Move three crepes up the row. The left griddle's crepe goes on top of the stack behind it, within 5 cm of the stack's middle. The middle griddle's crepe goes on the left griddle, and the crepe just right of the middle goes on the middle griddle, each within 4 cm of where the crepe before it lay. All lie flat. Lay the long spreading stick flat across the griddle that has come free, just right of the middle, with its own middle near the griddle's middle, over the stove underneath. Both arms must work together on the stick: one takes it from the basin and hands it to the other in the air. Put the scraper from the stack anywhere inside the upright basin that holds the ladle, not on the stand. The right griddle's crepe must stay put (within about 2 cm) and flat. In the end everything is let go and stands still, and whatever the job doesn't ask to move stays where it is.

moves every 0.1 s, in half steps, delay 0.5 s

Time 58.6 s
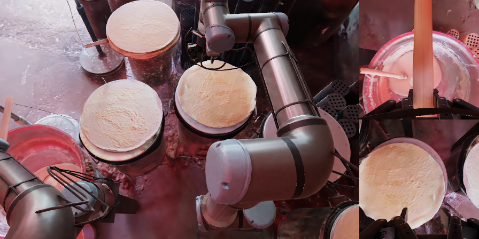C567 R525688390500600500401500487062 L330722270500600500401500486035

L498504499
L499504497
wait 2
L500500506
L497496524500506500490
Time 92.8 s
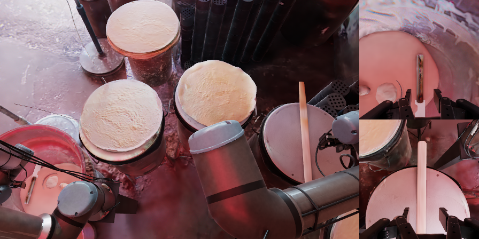C567 R638701304500600496401500514056 L308783280500600500400500505043

L506406527
L503446516
L501472509
L500488506
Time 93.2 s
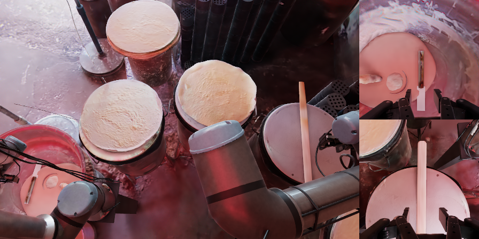C567 R638701304500600496401500514056 L310764285500600500400500505043

hold
L498506499
L498510499
L499510497
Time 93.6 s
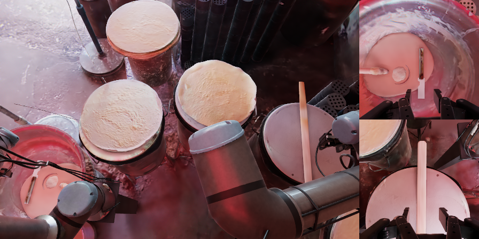C567 R638701304500600496401500514056 L311752288500600500400500505043

L499510497
L499508496
L501506496
L501502496
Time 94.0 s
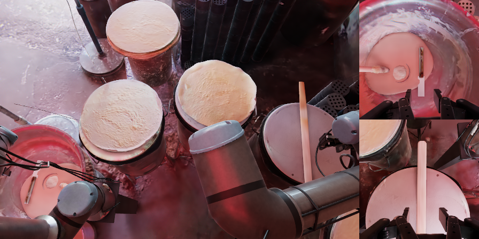C567 R638701304500600496401500514056 L311751289500600500400500505043

hold
hold
hold
hold
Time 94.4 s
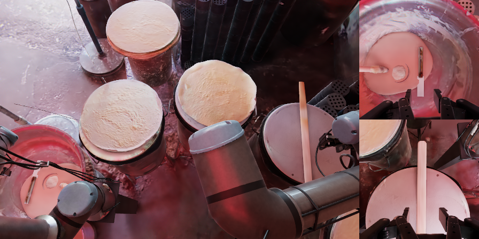C567 R638701304500600496401500514056 L310752289500600501400500505043

hold
hold
hold
hold
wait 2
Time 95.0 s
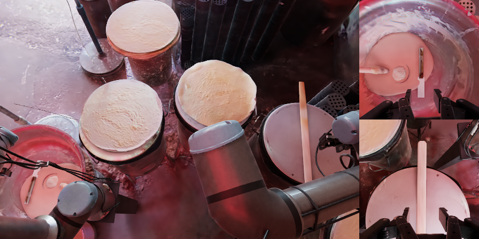C567 R638701304500600496401500514056 L311752288500600500400500505043

hold
hold
hold
hold
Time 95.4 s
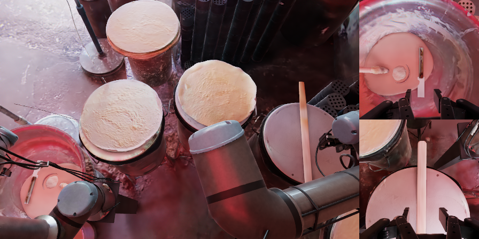C567 R638701304500600496401500514056 L311752288500600500400500505043

done
